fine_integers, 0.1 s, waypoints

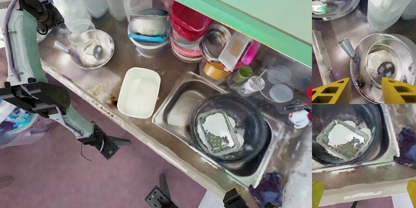R 244 -344 244, 66 0 -75, 0 -100 0, 94. L 245 620 316, 16 61 -78, 97 -23 2, 34. Camera 179 -7 776, 20 19 -96, 67 -74 -1
24398,-34367,24415,29386,10,11084,9406,24522,62046,31554,-20656,-16397,-7417,3382

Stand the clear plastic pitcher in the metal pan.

done
